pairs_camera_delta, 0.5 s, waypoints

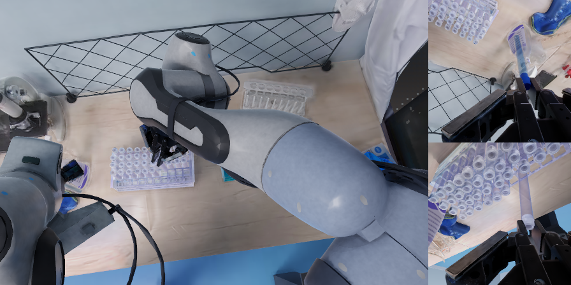R -146 44 811, -31 71 63, 83 53 -19, 15. L -311 76 616, -26 -3 97, -81 56 -20, 12. Camera 979, 0 -33 -94

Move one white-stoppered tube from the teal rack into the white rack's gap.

R: position x=-3 y=+8 z=+12 rotation rx=+0.5 ry=-1.9 rz=+0.8 grip=-15 | L: position x=+0 y=+0 z=+0 grip=-12
